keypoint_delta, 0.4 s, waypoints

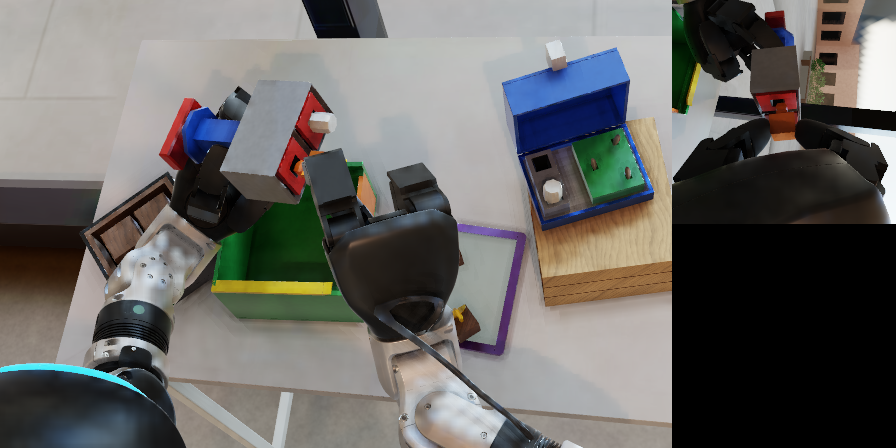R -147 607 330, -50 21 84, -12 -98 17, 20, tips -20 74 128, -20 99 122, -51 43 53. L -235 636 389, 37 -92 -12, 34 1 94, 19, tips 19 69 125, 15 90 124, 47 33 51. Camera 854, -20 88 42, 97 23 0

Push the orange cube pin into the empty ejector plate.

R489505506499481503504520496t500500500i500500500 L499499499495501483508502520t500500500i500500500
